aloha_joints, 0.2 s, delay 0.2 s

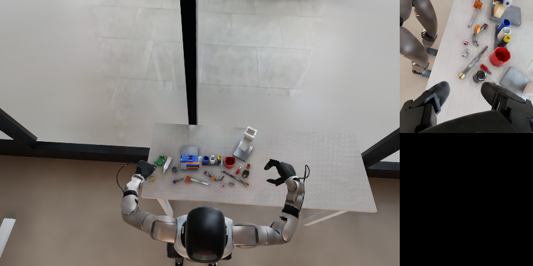R joints -10 -57 -14 21 -2 -16 38, 289 -282 190, 0 64 -77, 97 19 16, 42, tips -13 58 129, -14 108 127, -47 42 59. L joints -27 58 -44 43 43 -23 25, 301 301 38, 9 10 -99, 84 -55 2, 29, tips 7 66 124, 8 101 131, 45 42 56. Camera -99 14 1254, 48 3 -88, 6 -100 1
[-0.470, 1.010, -0.770, 0.758, 0.753, -0.396, 0.441, 0.30, 0.007, 0.066, 0.124, 0.008, 0.101, 0.131, 0.045, 0.042, 0.056, -0.166, -0.999, -0.237, 0.375, -0.028, -0.285, 0.668, 0.44, -0.013, 0.058, 0.129, -0.014, 0.108, 0.127, -0.047, 0.042, 0.059]

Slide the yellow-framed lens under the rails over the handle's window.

[-0.456, 1.010, -0.769, 0.759, 0.750, -0.399, 0.441, 0.37, 0.007, 0.066, 0.124, 0.008, 0.101, 0.131, 0.045, 0.042, 0.056, -0.166, -0.999, -0.237, 0.375, -0.028, -0.285, 0.668, 0.41, -0.013, 0.057, 0.129, -0.015, 0.108, 0.127, -0.047, 0.042, 0.059]
